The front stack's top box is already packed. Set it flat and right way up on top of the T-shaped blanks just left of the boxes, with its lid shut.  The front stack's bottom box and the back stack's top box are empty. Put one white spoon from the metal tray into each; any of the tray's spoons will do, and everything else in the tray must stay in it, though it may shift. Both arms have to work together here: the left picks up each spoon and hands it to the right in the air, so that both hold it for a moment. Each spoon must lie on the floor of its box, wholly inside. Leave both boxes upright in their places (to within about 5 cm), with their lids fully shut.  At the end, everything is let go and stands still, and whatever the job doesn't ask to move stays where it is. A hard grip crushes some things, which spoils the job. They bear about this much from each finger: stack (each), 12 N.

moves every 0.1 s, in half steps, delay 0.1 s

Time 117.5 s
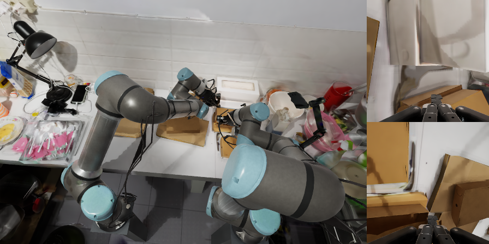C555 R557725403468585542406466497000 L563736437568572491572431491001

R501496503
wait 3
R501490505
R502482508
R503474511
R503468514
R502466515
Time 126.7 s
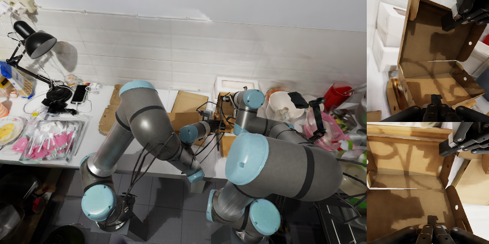C555 R570708428495576564401489504000 L563733409564551557576466445001

R495510465 L480482483
R496510460502496497500 L475482483497500501500
R494512459500492496500 L473482486496500500500
R491512460502480489500 L468486491488500500500
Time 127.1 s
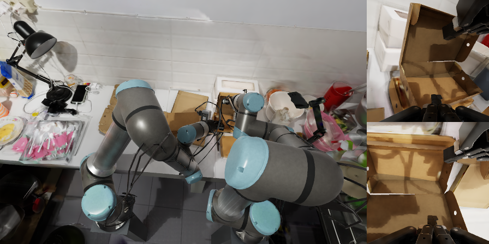C555 R570710424495576564401490504000 L560730407564551557576465445001

R489512461500468484500 L466488494484500500500
R487512460502458478500 L463492499481500500500
R486512461500450472500 L462492501478502501500
R486512461501446470500 L461494503477502500500
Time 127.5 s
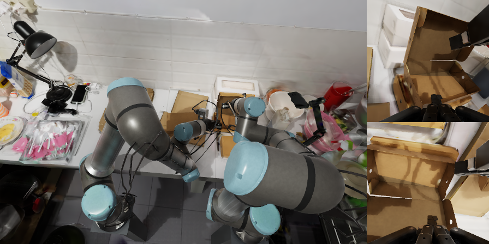C555 R568711420492576564400496492000 L557729406565554554576462447001

R484512460500444469500 L460494504476502502500
R484512460500444469500 L460494504474502501500
R484512460500444469500 L460494504474502501500
R484512460500444469500 L460494504474502501500
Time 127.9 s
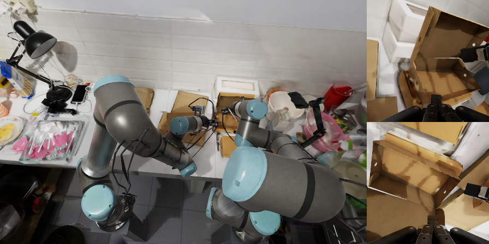C555 R567712415487578562405508470000 L552728406565559548576458450001

R484512460500442469500 L460494504476502502500
R485512459500442469534 L460492504476502502519
R485514459500442469534 L460492504476502502519
R485514459500442469534 L460492504474500501519
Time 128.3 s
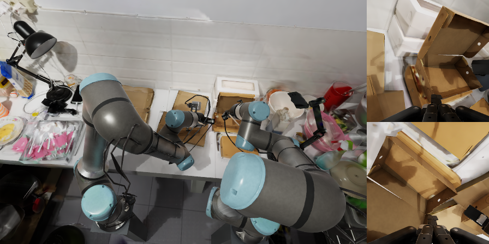C555 R564714410483580557418521446000 L547727406565565540575453454001

R484514460500442469534 L463492504475500499519
R484512460500442469523 L463492504475500499509
R486512461500444469509 L463492504477502500500
R488510470500456477500 L470492503481502500500
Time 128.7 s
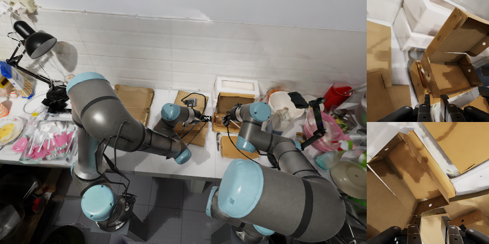C555 R563715405480583553437530428034 L543726407565569532575448460020

R490510471500460477500 L472492504483502501500
R490510473501462479500 L475492504484502500500
R490508473501464479500 L476494505486500501500
R490508473500464481500 L477494503486500501500
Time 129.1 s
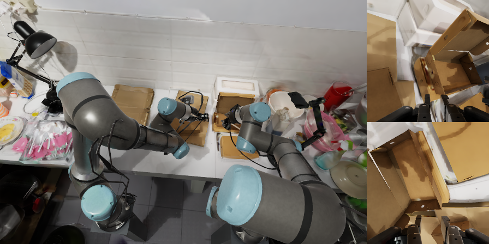C555 R562716403479584550451535420034 L540725407565571527575446462020

R491508476500466481500 L477494503486500501500
R491508476499468483500 L479494504486500501500
R492506479500472484500 L482494503488502500500
R493506480499474486500 L485492502490502501500
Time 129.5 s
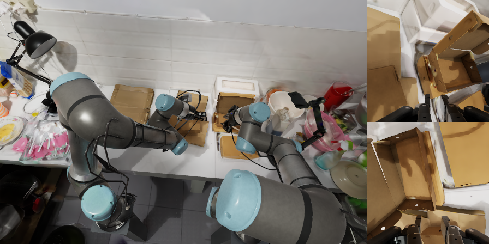C555 R560717399479586546468539414034 L537725407565573523575444466020

R494504483501476487500 L487490502491502499500
R494504483500478488500 L489488503493500500500
R493504484500480488500 L492488502
R495502485499482490500 L493488503
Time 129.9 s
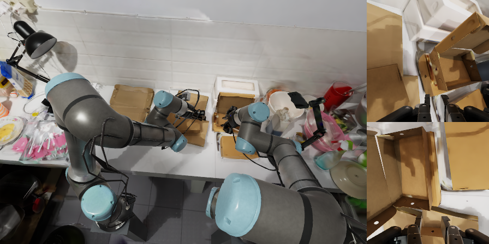C555 R560718398479587545477540411034 L535724407565574520575443467020

R495502488500484493500 L493490503
R497492489500486493500 L496484502498500499500
R498480492500488493500 L496478502
R499480495500492496500 L497480501
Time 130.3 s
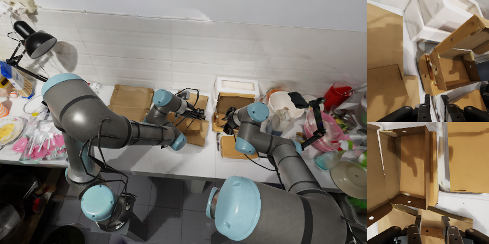C555 R559718396479588543485540410034 L535722407565574519575442468020

R498482496 L499484502
R499488497 L499490502
R498494499 L499494502
L499496502
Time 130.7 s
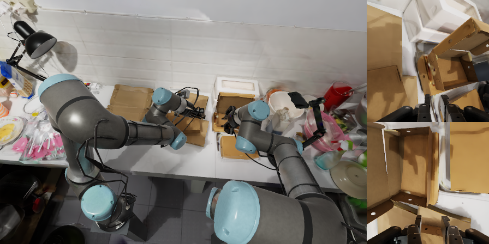C555 R559716396480588542488541409034 L535720407565574519575442468020

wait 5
L496502502497498501500
L486504512495492501500
L467506524492484502500
L444510543489472503500
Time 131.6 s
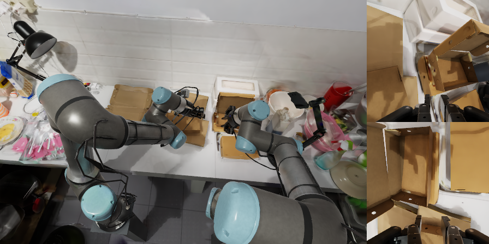C555 R559715396480588542488541409034 L534720408565574519576442469020

L416514559485458502500
L388518575482446503500
L360522587477434503500
L332526595473422503500
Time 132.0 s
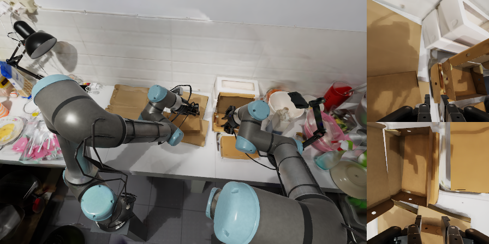C555 R559715396480588542488541409034 L523722416560576525580441488020

L305528601471410501500
L277530600468400499500
L252532597468390499500
L304526572475414499500
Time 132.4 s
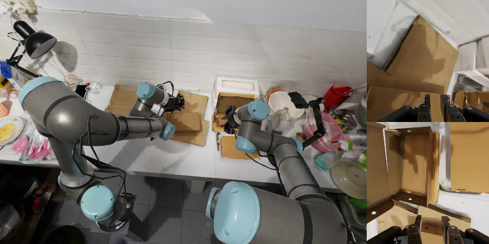C555 R559715396480588542488541409034 L503724427550580535579442520020

L286526563476408497500
L267526555475402495500
L232528548474386494500
L281522532480408495500
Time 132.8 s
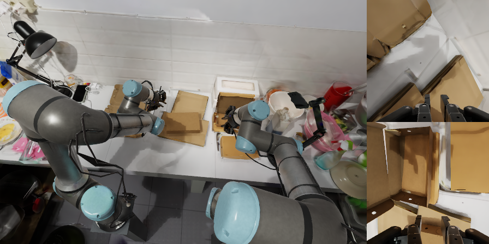C555 R559715396480588542488541409034 L477727436535584543563446555020

L260524520481398493500
L243522506482392492500
L293518500487412495500
L266518487488400493500
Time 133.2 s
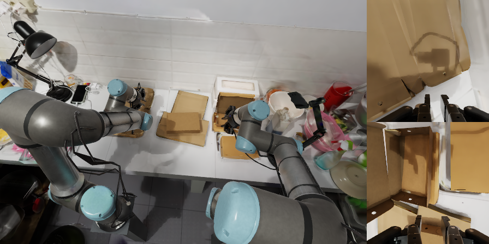C555 R559715396480588542488541409034 L448730439518587547532450581020

L246518470489392491500
L294516471492412493500
L270516452492400493500
L256514434495392492500
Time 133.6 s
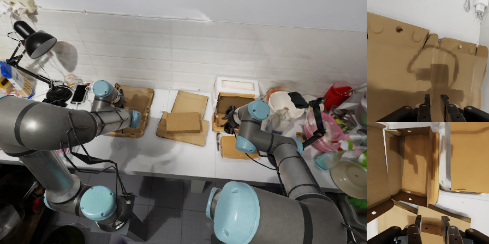C555 R559715396480588542488541409034 L417732437500589546491454588020

L304512442496412495500
L286510422497402493500
L276510404499396495500
L259508380500384496500
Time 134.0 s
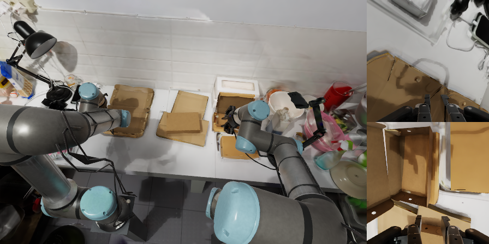C555 R559715396480588542488541409034 L391733429484590541456456578020

L308506400502408497500
L310506385504404498500
L316504375505404499500
L312502358506400501500
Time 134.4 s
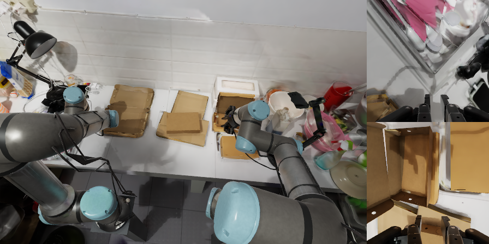C555 R559715396480588542488541409034 L369734418471590533429457556020

L312502346508396502500
L324500342510400503500
L344498344510406506500
L364498354510416506500
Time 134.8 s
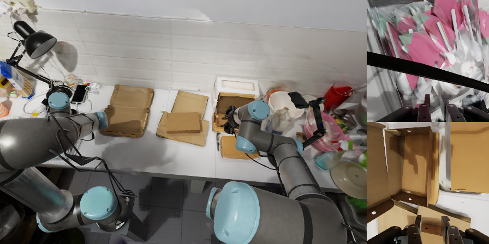C555 R559715396480588542488541409034 L346734401459589521413455521020

L386498367508426507500
L408498385508438507500
L430498407506450506500
L452498432504464505500
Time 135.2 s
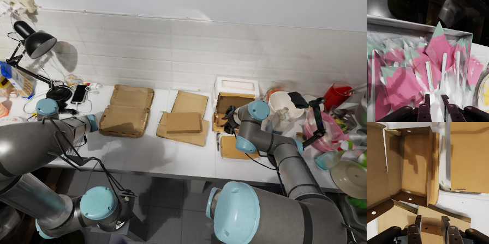C555 R559715396480588542488541409034 L330733383451587509413452489020

L470500457503478502500
L483500474502488501500
L492502486500494500500
L496502491
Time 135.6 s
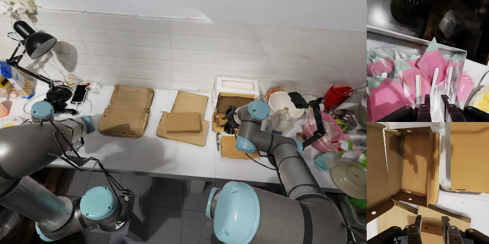C555 R559715396480588542488541409034 L327733379450586506415452481020

L499502495
hold
hold
hold
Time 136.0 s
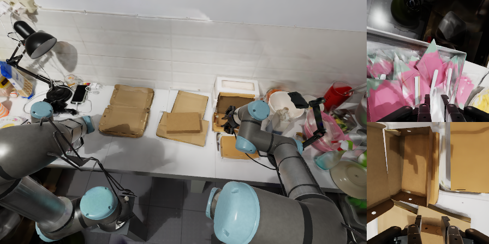C555 R559715396480588542488541409034 L327733378450586506415452480020

hold
L498504499499502497500
L496514495498506487500
L491528492496512472500
L486538489499518455500
L478542487501526443500
L471538485511530434500
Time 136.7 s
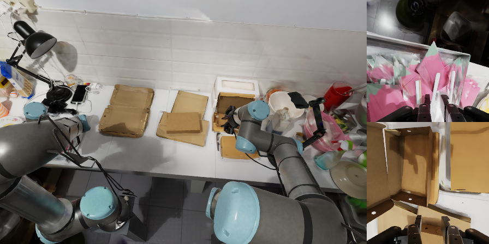C555 R559715396480588542488541409034 L326736377459591506410460484020

L466528487520534435500
L463512487527534439500
L462500489531530448500
L467492492527522463500
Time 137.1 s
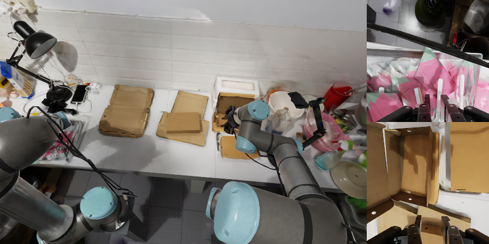C555 R559715396480588542488541409034 L322740375486598515401486495020

L477492496520514475500
L485494498513508487500
L493496500507504492500
L496498502505502496500
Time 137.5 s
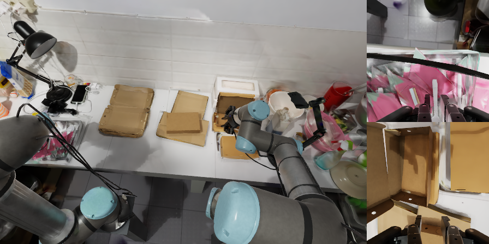C555 R559715396480588542488541409034 L319739374499597524400499501020

hold
hold
hold
hold
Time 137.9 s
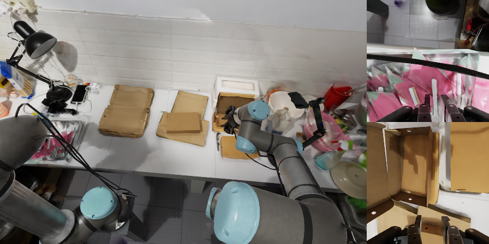C555 R559715396480588542488541409034 L319739374501597526400501501020

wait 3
L500510500499498502500
L500518500499494502500
L500530500499492502500
L501538498500488500500
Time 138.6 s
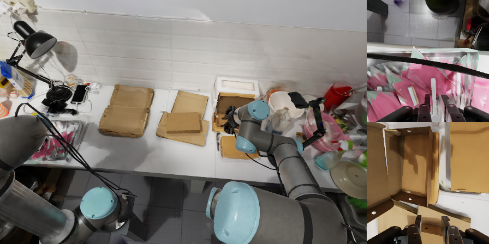C555 R559715396480588542488541409034 L318740374500597526400500500020

L501538498500488500500
L501538498498488499500
L501534498498492499500
L503530499
